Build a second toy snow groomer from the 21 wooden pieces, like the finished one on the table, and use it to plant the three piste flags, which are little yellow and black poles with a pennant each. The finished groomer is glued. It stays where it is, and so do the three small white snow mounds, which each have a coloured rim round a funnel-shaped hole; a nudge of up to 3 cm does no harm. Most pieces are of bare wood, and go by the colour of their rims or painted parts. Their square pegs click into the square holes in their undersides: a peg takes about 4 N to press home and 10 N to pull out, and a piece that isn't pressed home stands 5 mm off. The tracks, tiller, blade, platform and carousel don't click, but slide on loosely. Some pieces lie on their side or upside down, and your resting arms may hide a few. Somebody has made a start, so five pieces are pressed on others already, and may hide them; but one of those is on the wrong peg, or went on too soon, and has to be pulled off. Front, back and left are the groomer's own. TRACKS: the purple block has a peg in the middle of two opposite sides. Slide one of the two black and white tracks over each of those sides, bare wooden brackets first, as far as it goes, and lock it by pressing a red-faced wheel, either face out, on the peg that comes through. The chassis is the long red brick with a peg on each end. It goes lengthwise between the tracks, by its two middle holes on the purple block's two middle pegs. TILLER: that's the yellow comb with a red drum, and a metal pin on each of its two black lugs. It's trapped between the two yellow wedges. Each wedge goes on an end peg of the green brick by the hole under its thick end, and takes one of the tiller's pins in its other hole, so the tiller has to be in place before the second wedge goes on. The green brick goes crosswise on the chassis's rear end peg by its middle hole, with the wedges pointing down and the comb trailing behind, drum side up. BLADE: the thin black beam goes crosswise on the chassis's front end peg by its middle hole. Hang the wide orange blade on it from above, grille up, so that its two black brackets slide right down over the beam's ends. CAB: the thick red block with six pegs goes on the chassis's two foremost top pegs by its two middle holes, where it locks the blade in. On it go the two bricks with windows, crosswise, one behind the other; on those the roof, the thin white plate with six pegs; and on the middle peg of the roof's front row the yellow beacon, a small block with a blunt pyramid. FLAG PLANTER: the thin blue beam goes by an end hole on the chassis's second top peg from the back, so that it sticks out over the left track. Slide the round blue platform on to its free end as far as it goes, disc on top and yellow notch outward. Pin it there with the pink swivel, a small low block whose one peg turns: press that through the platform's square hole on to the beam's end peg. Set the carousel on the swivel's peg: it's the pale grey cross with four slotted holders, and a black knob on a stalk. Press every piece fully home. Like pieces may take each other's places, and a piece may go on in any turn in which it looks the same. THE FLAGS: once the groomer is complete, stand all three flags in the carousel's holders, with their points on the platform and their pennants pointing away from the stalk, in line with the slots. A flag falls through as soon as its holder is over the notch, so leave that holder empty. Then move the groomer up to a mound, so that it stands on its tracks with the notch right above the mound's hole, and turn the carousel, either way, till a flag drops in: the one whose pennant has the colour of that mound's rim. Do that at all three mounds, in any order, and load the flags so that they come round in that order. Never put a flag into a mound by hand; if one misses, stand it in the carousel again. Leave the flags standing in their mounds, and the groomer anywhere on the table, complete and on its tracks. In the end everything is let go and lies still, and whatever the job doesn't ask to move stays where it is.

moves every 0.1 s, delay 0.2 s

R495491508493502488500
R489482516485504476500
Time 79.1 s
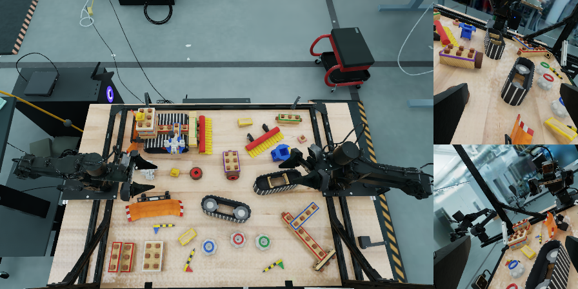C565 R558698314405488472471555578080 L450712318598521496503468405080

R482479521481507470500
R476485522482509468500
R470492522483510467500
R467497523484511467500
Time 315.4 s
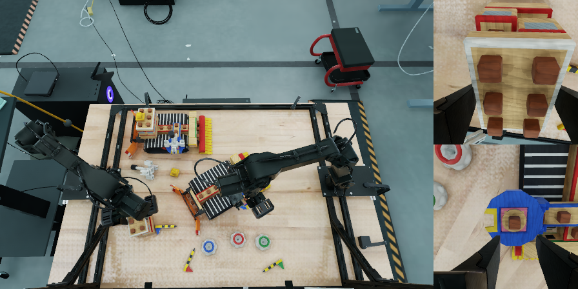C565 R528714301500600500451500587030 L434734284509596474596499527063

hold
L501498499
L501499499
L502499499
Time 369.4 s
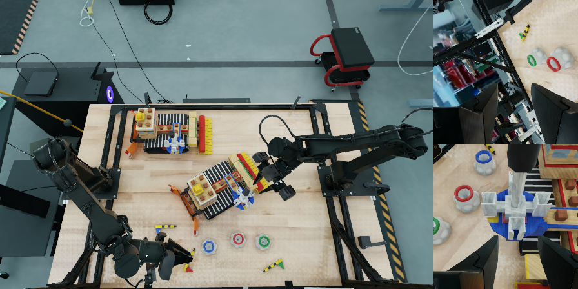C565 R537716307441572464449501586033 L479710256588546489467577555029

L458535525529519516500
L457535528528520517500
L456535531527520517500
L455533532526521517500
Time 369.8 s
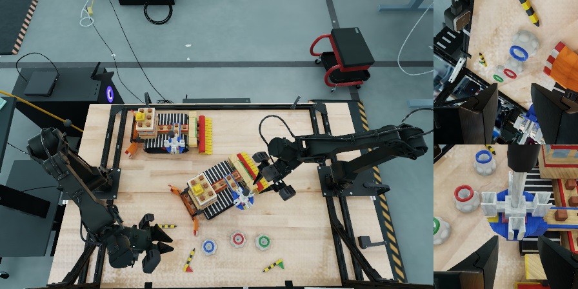C565 R537716307441572464449501586033 L462723267573568490473541587029

L461529529522518515500
L468525526518515513500
L479521519512511510500
L486519514509509508500
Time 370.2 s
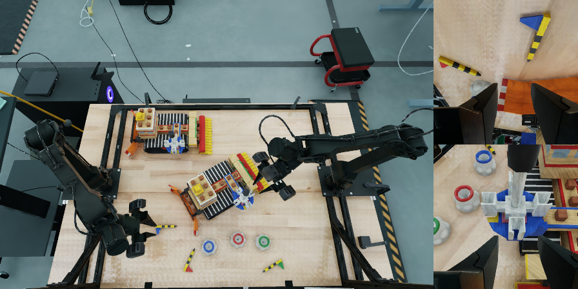C565 R537716307441572464449501586033 L447734279555583498492508599029

L493511507504505504500
L498504502
hold
hold
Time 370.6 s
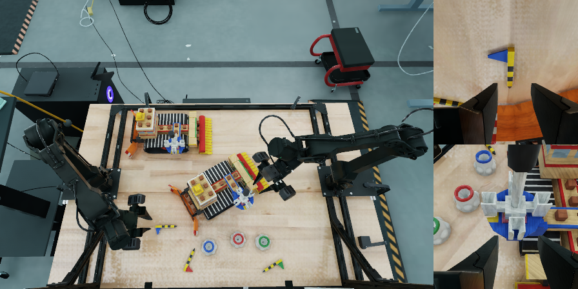C565 R537716307441572464449501586033 L443739283549587500500499600029

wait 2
L506509500
L512519501500499499500
L514524501
L513523501
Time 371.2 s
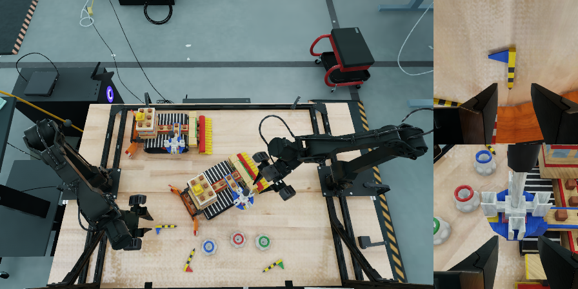C565 R537716307441572464449501586033 L445742282549587500499500600029

L511520501
L510517500
L507512500
L505509500
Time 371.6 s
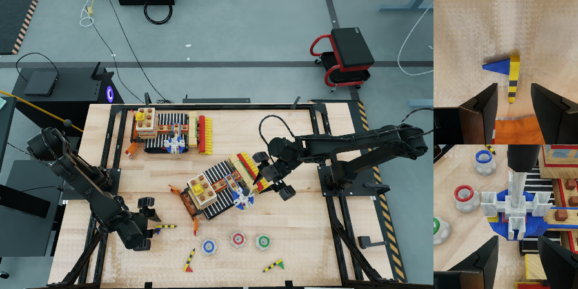C565 R537716307441572464449501586033 L450751283550587500499500600029

L502505500
L500502501
L500500501501500500471
L500500501501500500471
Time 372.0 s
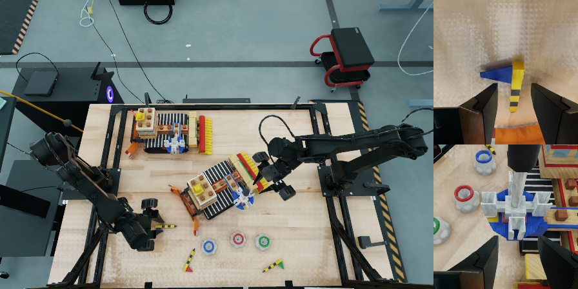C565 R537716307441572464449501586033 L451753282550587500499500600029

L500500500500500500484
L500500500500500500494
L500500500500500500494
L500500500500500500494
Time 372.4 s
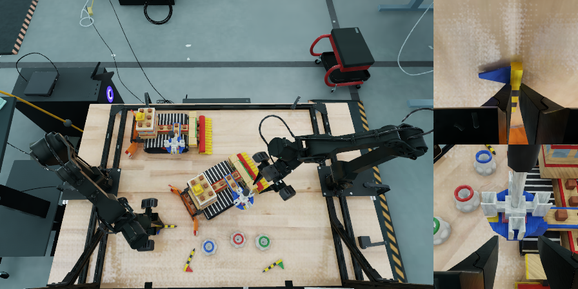C565 R537716307441572464449501586033 L451753283550587501499500600007

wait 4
R511494507504504501500 L500493500
R523488514508507502500 L500485500
R527489516509507502500 L503475499498497499493
R524492515507505501500 L506469499497495499493
R513496508503503501500 L514459499492485497493
R505498503 L520451499487476495493
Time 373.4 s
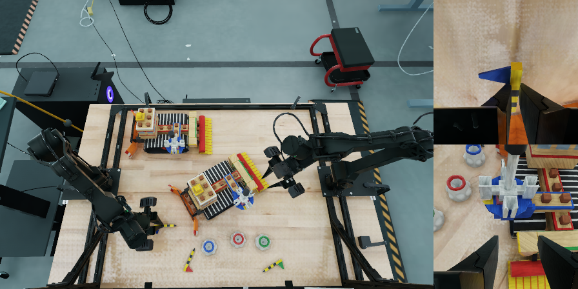C565 R546712312437574476456491590033 L452745282550586501496502600007

L524448501483470493493
L525449503481468492493
L524453506481468492493
L523456507480468492493
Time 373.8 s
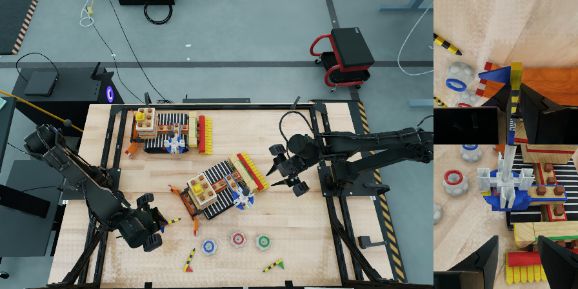C565 R547712313436574477457490590033 L460728282555583503466519592007

L522459508480468491493
L522462508480468491493
L522466509479469491493
L522469510478470490493
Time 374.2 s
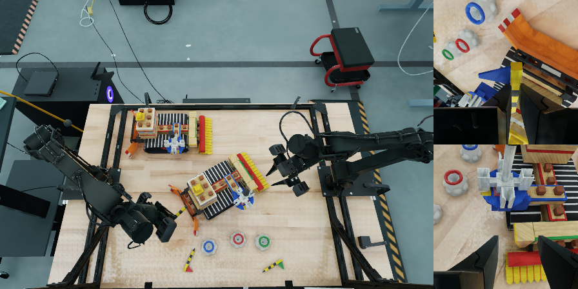C565 R547712313436574478457490590033 L469711284562578508435547560007

L522473511478470490493
L523474511478470490493
L524477511478470489493
L524479510477471488493
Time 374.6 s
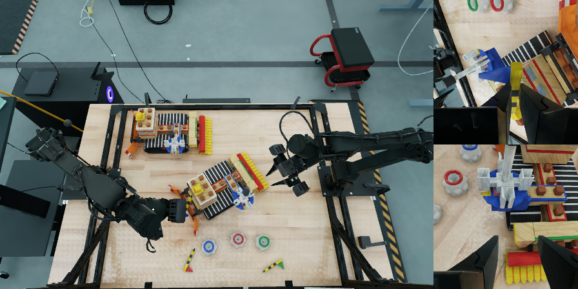C565 R547711313436574478457490590033 L479698288568572514427568506007

L525483511477472488493
L525485511477472487493
L526489512477472487493
L527491512477472486493
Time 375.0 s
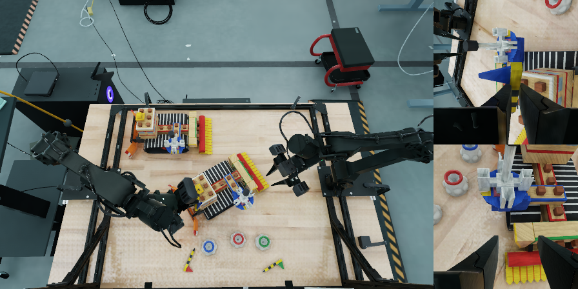C565 R547711313436573478457490590033 L489691292572566521447573457007

L528495512476473486493
L529497512476474485493
L530501513476474484493
L530504514476474483493
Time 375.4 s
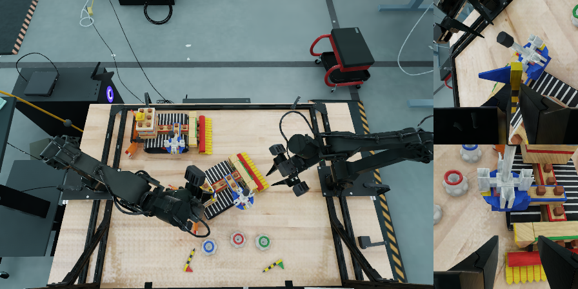C565 R547711313436573478457490590033 L501689297575560529483559421007

L530510515476475483493
L531514514476476483493
L529520515477477483493
L527523515479478482493
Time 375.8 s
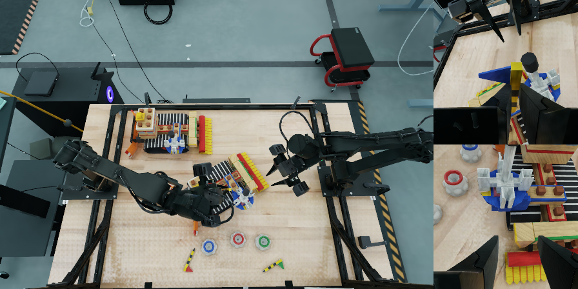C565 R547711313436573478457490590033 L511692301576554536520534408007

L519524512485484487493
L512523508489489491493
L505513505495495496493
L502504502
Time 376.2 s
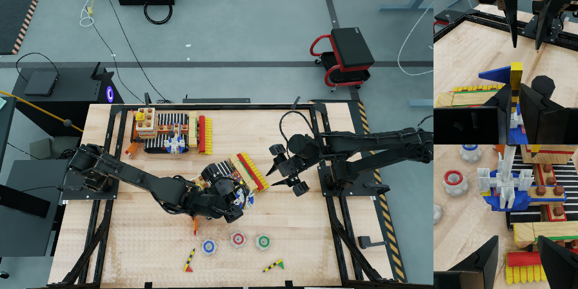C565 R547711313436573478457490590033 L521701306575549544548503413007

hold
hold
hold
hold
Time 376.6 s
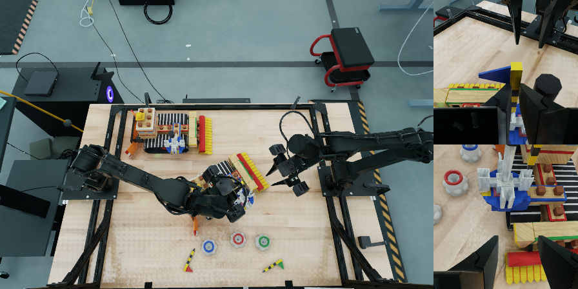C565 R547711313436573478457490590033 L522703307575549544551500414007

L502502501
L503506502501499501493
L502505501
L501502500
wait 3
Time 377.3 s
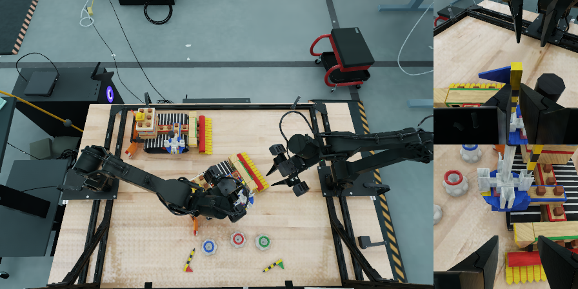C565 R547711313436573478457490590033 L523704307575549545552501414007

hold
L501503501
L502504501
L501505501
L500506500
L500510500
L500514500
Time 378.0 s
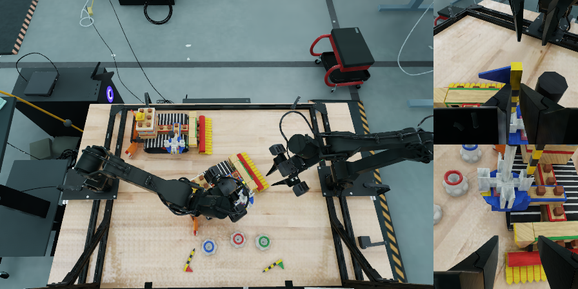C565 R547711313436573478457490590033 L523706308575549546552501414007

L500518500
L499520500
L498518499
L498514499499500503493
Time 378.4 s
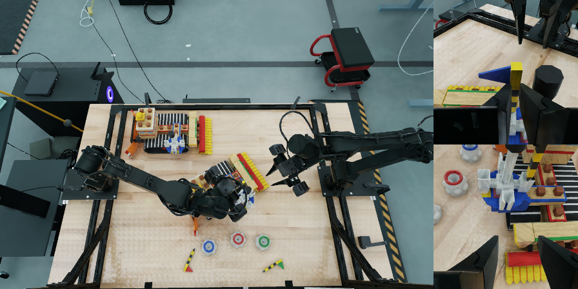C565 R547711313436573478457490590033 L523706308576545547553498415007

L499514499500500504494
L499514499500501504494
L498514499500501504494
L498513499500501503494
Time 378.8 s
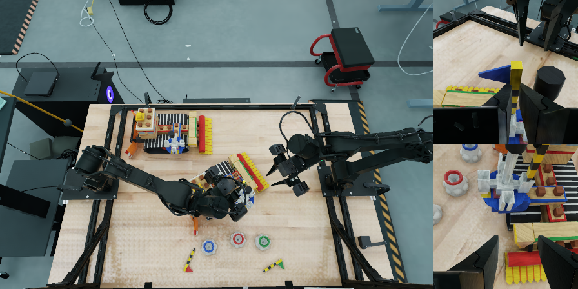C565 R547711313436573478457490590033 L524706309576544547554497416007

L499513499500501503494
L499513499500501504494
L498514499500501504494
L498513498500501504494
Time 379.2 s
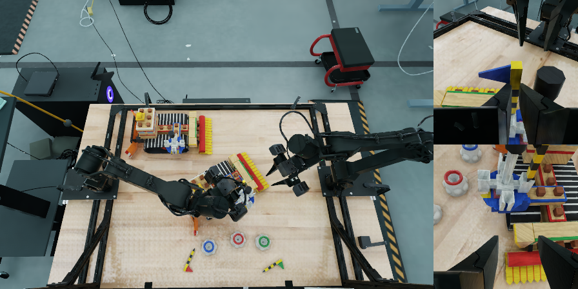C565 R547711313436573478457490590033 L524706309576544547554497416007

L498514498500501504494
L499513498500501503494
L498514499501501504494
L498520497500501506494
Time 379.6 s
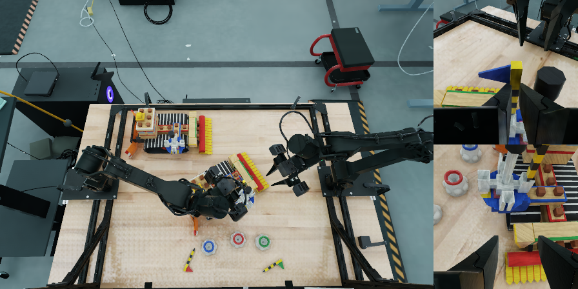C565 R547711313436573478457490590033 L524706309576544547554497416007

L497526495499500508494
L497523495499500507494
L498517497500500505494
L498514497500501504494
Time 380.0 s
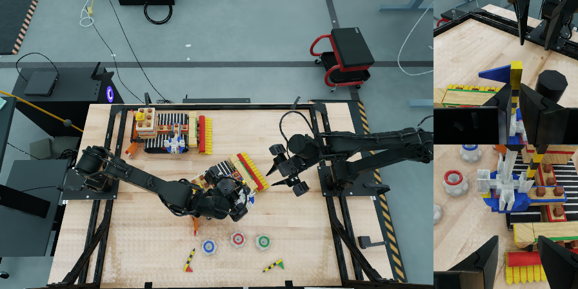C565 R547711313436573478457490590033 L524706308575545548555496417007

L498512497500502504494
L498512497500502504494
L498514497500502505494
L498515497500502505494
L498514497500501504494
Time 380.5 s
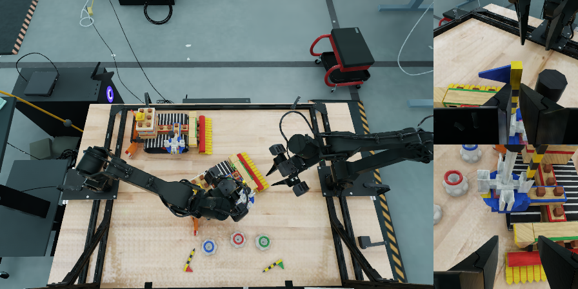C565 R547711313436573478457490590033 L524706308574546548556497417007

L498515497500501504494
L498514497500502504494
L497514497500502504494
L498514497500501504494
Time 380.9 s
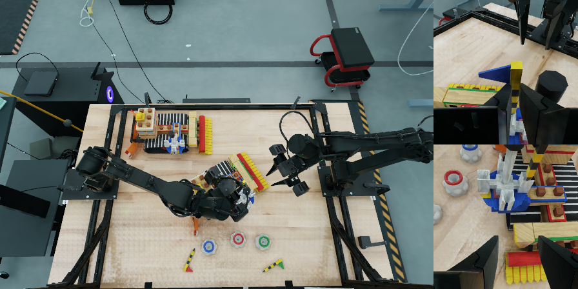C565 R547711313436573478457490590033 L524706308574546548556497417007

L498515497500501504494
L498514498500502504494
L498515497500502504494
L498515497500501504494
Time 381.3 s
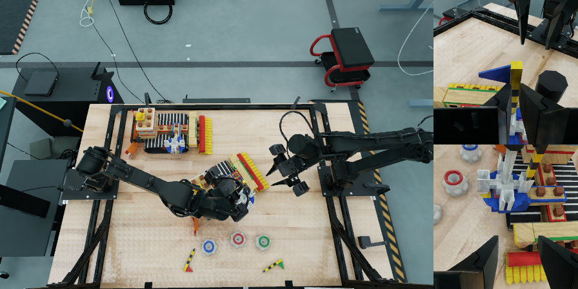C565 R547711313436573478457490590033 L524706308574546549556497417007

L498515497500501504494
L498514497500502504494
L496521497499502505494
L496526496498503506494
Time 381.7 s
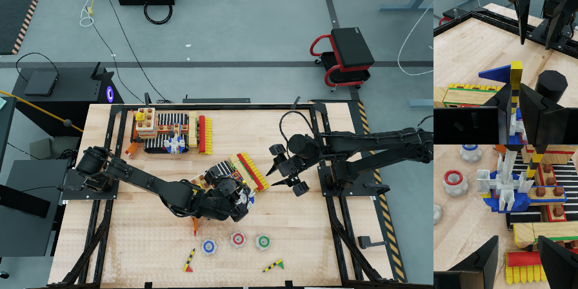C565 R547711313436573478457490590033 L524706308574546549556497417007

L496524497499502506494
L497521496500502505494
L497517497500502506494
L496513497500502506494
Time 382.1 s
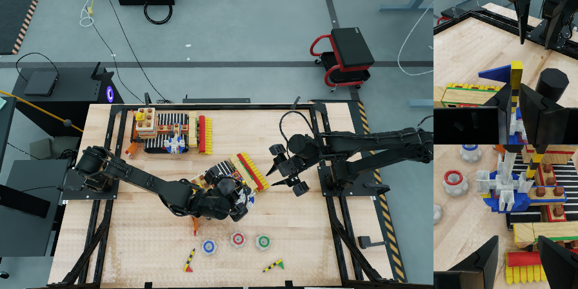C565 R547711313436573478457490590033 L523706308575546548555496417007

L497513496500502505494
L497516497500502505494
L497516497500502505493
L497515497500502504494
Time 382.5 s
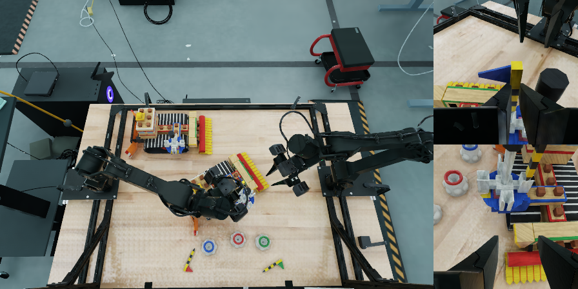C565 R547711313436573478457490590033 L523706308575547547555497417007

L497516497500501504494
L497516497500501505494
L498516497500502505494
L498515497500502504494
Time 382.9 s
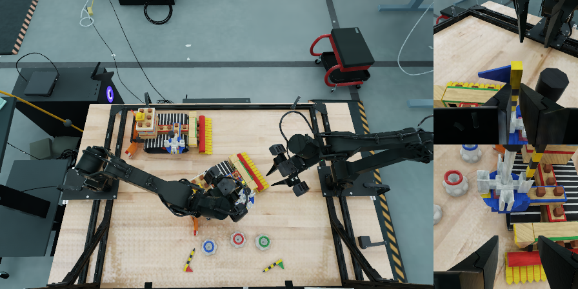C565 R547711313436573478457490590033 L523706308575547547555496417007

L497516497500502504493
L497516497500501505494
L497516497500501505494
L498516498500502505494
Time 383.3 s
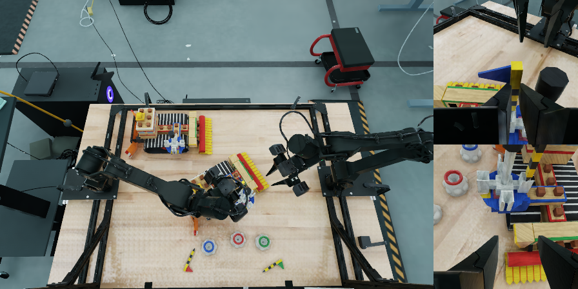C565 R547711313436573478457490590033 L523706308575547547555497416007

L498515497500502504494
L497516497500502504494
L497516497500501504520
L497516497500501505520
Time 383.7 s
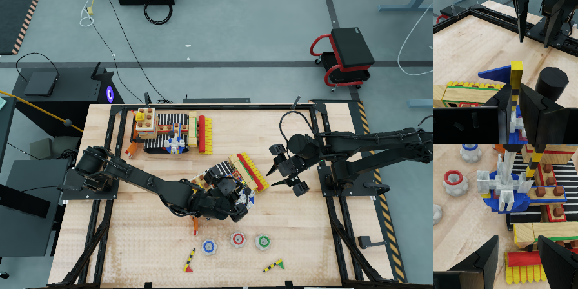C565 R547711313436573478457490590033 L523706308575547547555497416007

L498515497499502505515
L500498500
hold
hold
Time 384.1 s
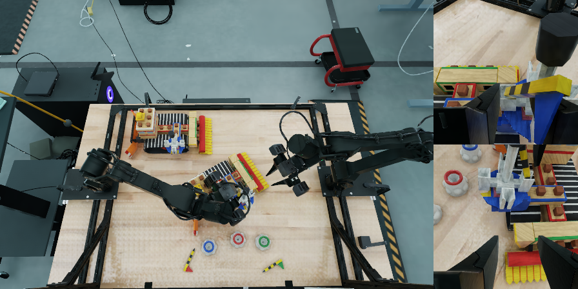C565 R547711313436573478457490590033 L522716306571554545552502415025

hold
L495496497
L489492493
L481486488
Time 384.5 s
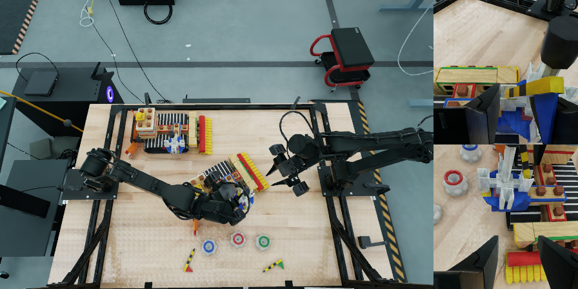C565 R547711313436573478457490590033 L522716306571555545552502415025

L476484485
L484490490
L495497497
hold
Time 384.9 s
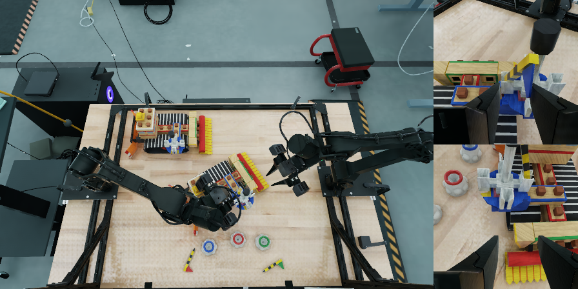C565 R547711313436573478457490590033 L515710301571554544552502415025

hold
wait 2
L501499500502499500495
L502499500504499501495
L502499499505499501500
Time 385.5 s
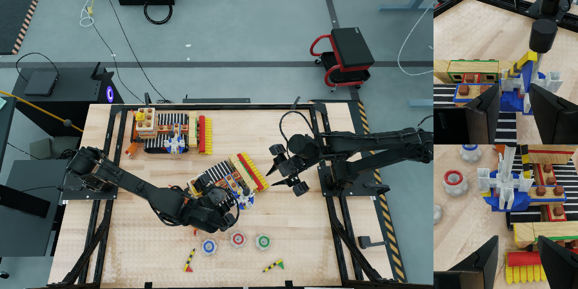C565 R547711313436573478457490590033 L514710301571554545553502415024

L502498499505500501500
L502499499505500501500
L503498500505499501500
L503499499505499501500
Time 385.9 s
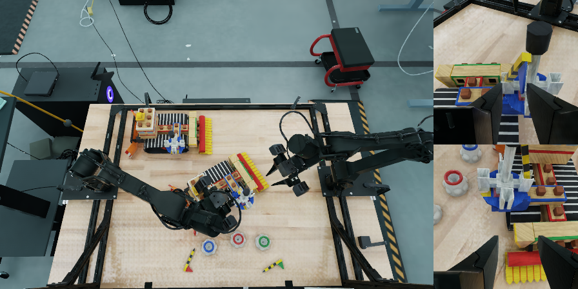C565 R547711313436573478457490590033 L515709301570552549553508415021

L502499499505499501500
L502499500505499501500
L502498500504499501500
L503498500504499501500
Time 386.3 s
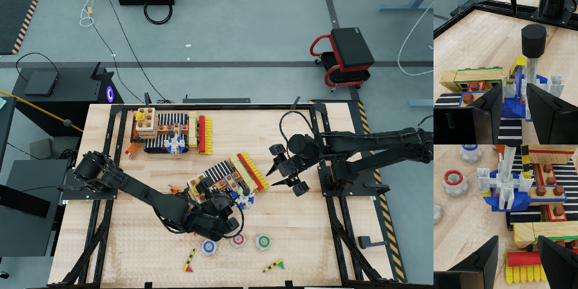C565 R547711313436573478457490590033 L516709301569549553554515417021

L503499499505500501500
L502499499505499501500
L502500500505499502500
L502499499505499501500
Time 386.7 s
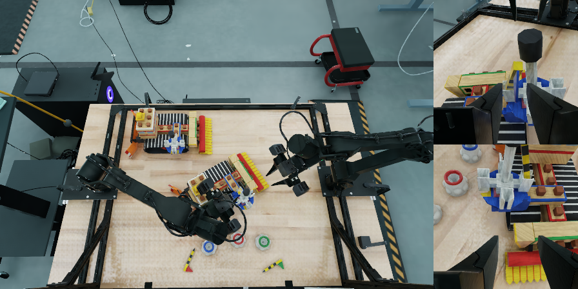C565 R547711313436573478457490590033 L517708301568547557554521418021

L502498500505499501500
L502498500505499501500
L502498499505500501500
L502499500503500501500
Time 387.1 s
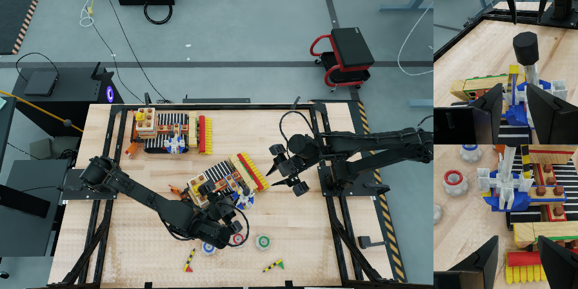C565 R547711313436573478457490590033 L518708300567544560554526420021

hold
hold
hold
hold
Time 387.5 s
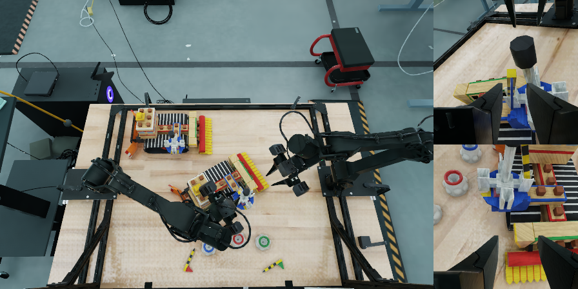C565 R547711313436573478457490590033 L518708300566543561554530421021

L501502501499500499500
L502502503
L502503505498499499500
L503503505498499499500
L503502504
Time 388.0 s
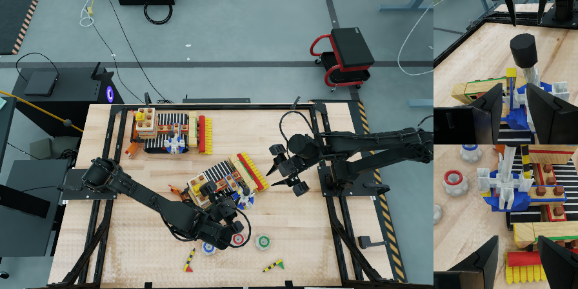C565 R547711313436573478457490590033 L519709301566543561555528421021

L503502503499500499500
L503503502
L503502503
L502501502
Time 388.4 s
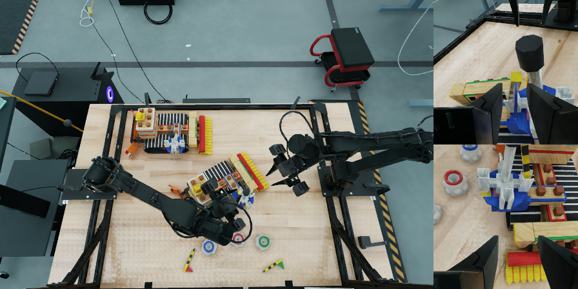C565 R547711313436573478457490590033 L520709303567543561556525421021

hold
L500500500500500500479
L500500500500500500479
L500500500500500500490
